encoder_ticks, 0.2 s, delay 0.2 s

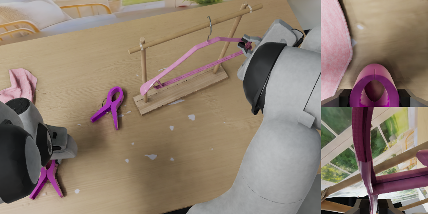R joints -25 25 -24 -130 97 67 11, 479 -423 265, 66 72 23, -20 46 -87, 9. L joints -15 20 11 -150 -6 157 57, 376 210 25, -21 4 -98, -19 -98 0, 50. Camera -4 -43 1070, 40 -11 -91, -27 -96 0
1758,2336,1777,575,3149,2813,2170,9,1876,2274,2171,341,1982,3838,2697,50

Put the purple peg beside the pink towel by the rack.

1758,2375,1791,593,3178,2812,2155,0,1877,2281,2169,346,1983,3839,2703,8
